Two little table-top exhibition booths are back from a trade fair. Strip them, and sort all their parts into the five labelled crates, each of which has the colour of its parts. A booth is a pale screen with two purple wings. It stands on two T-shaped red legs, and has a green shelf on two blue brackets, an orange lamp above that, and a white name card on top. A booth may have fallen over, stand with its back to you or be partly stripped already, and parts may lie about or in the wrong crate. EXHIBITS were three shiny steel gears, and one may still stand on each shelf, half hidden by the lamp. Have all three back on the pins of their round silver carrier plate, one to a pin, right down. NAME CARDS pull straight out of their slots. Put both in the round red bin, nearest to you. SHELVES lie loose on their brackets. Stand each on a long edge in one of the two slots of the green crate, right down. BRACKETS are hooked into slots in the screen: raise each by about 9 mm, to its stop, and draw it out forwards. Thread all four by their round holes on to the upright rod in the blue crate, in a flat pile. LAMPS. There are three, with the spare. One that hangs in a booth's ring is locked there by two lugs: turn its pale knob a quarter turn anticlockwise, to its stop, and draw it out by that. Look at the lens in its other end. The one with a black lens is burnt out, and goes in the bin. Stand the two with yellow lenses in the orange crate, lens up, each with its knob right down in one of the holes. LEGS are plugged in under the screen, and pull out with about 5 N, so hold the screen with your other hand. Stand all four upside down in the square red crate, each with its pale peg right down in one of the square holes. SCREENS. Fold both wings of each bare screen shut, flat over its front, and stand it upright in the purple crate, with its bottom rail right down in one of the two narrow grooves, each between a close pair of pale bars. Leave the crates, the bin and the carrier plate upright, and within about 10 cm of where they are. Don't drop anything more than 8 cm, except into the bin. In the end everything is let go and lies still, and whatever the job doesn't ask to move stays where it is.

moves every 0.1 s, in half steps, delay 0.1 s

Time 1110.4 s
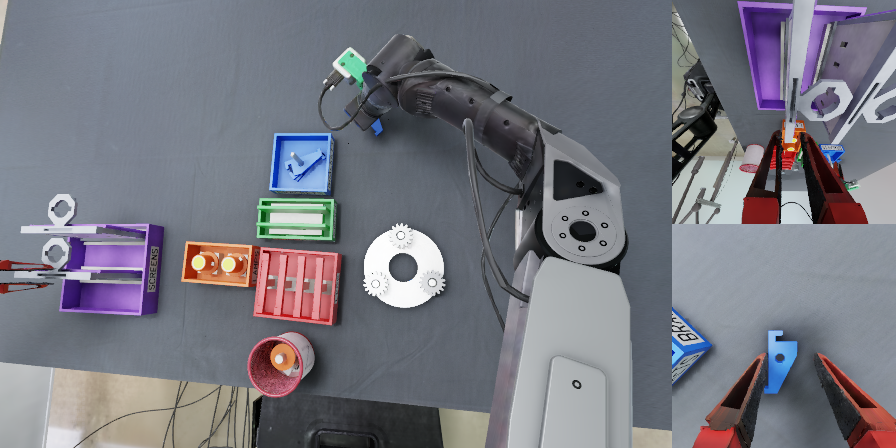C577 R485666330478594527575498566047 L360627252527596502500498600018

R484514495
R489514488496498502478
R490514489496498502478
R495514492500498500488
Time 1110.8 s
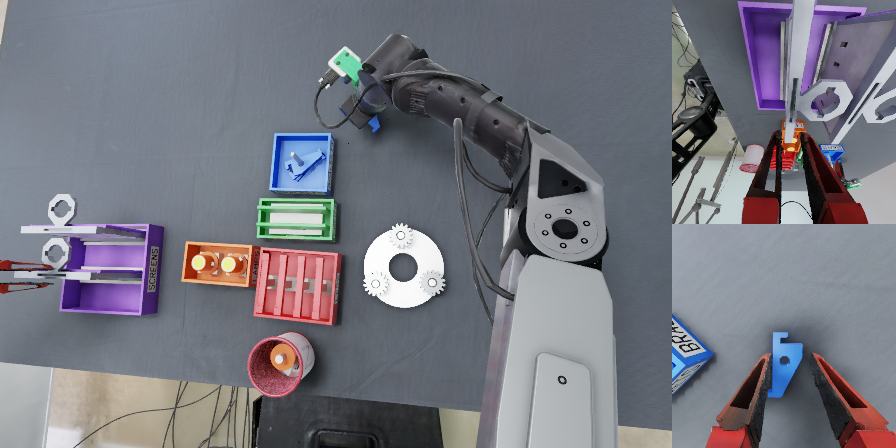C577 R482667330476594526574500567027 L360627252527596502500498600018

R502514494
R501512491
R499512490
R499512490
